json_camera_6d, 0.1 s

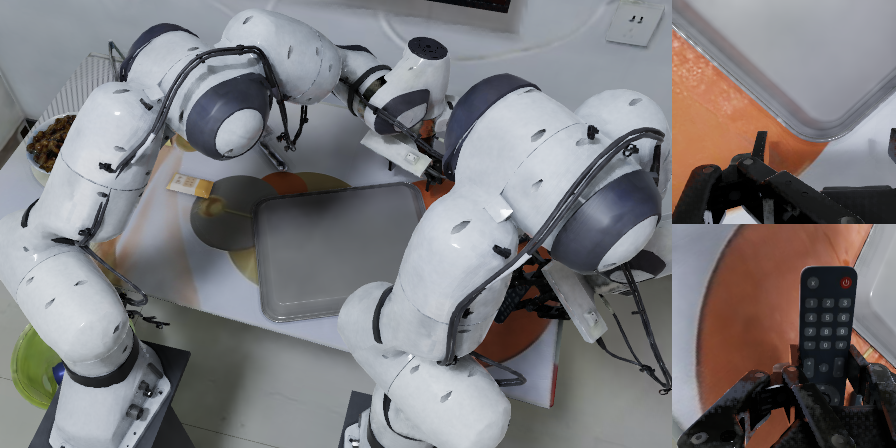R 316 130 1201, -59 34 73, -55 -83 -6, 37. L 155 -94 1393, 0 58 81, -80 -49 35, 88. Camera 1136, 0 -57 -82
{"right": {"position": [0.316, 0.130, 1.201], "rotation": [-0.589, 0.435, -0.681, -0.550, -0.833, -0.057], "gripper": 0.037}, "left": {"position": [0.155, -0.094, 1.393], "rotation": [-0.602, 0.650, -0.464, -0.799, -0.490, 0.349], "gripper": 0.088}}

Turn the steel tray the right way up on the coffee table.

{"right": {"position": [0.315, 0.129, 1.201], "rotation": [-0.590, 0.435, -0.681, -0.549, -0.834, -0.056], "gripper": 0.000}, "left": {"position": [0.153, -0.074, 1.422], "rotation": [-0.602, 0.652, -0.461, -0.799, -0.489, 0.350], "gripper": 0.088}}
